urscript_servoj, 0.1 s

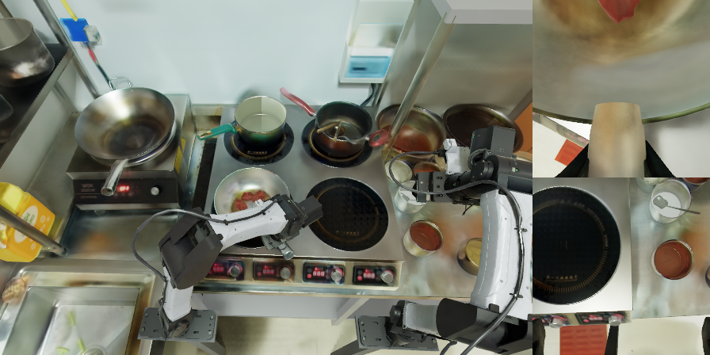R joints -14 77 98 -85 -5 -11, 270 -349 463, 44 -2 -90, -4 -100 0, 98. L joints -55 109 80 -60 -18 -84, 244 41 229, 26 16 -95, 49 -87 -2, 26. Camera -131 45 1083, 57 3 -82, 4 -100 -1
servoj([-0.2404, 1.3453, 1.7067, -1.4822, -0.0919, -0.1856]) # right
rq_move(0) # right
servoj([-0.9562, 1.8957, 1.3903, -1.0474, -0.3108, -1.4685]) # left
rq_move(187) # left

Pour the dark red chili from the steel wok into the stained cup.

servoj([-0.1628, 1.3215, 1.6766, -1.4717, -0.0581, -0.1320]) # right
servoj([-0.9546, 1.8905, 1.3846, -1.0407, -0.3043, -1.4580]) # left
rq_move(114) # left
